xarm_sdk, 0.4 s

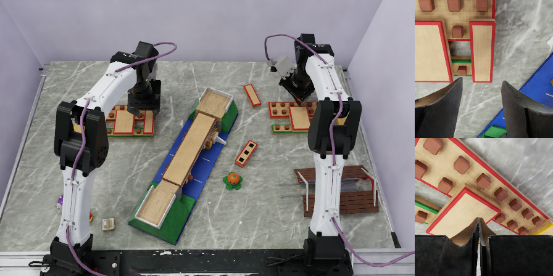R 508 -340 65, 20 -1 -98, 67 -73 14, 0. L 451 161 82, 26 -2 -97, -1 -100 2, 46. Camera -189 9 974, 52 -4 -85, -2 -100 3
right.set_servo_cartesian([508.0, -339.8, 65.0, 171.6, -8.3, 43.7])
right.set_gripper_position(0)
left.set_servo_cartesian([451.5, 161.0, 82.0, 178.9, -15.0, -0.2])
left.set_gripper_position(447)

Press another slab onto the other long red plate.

right.set_servo_cartesian([508.3, -339.1, 69.2, 171.9, -8.8, 43.0])
left.set_servo_cartesian([451.4, 160.9, 82.0, 178.8, -14.9, -0.3])
left.set_gripper_position(450)
